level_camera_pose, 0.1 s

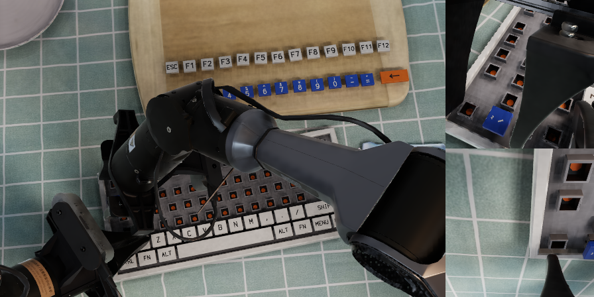R -154 835 232, -48 87 -10, 18 -2 -98, 43. L -124 841 176, 67 57 47, 57 1 -82, 0. Camera 872, -2 94 33, 100 3 0
R462709308452587490518498402043 L469710294567557547557501418000

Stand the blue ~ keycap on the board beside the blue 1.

R462710307452587488519498402044 L468712293566561545556500417000
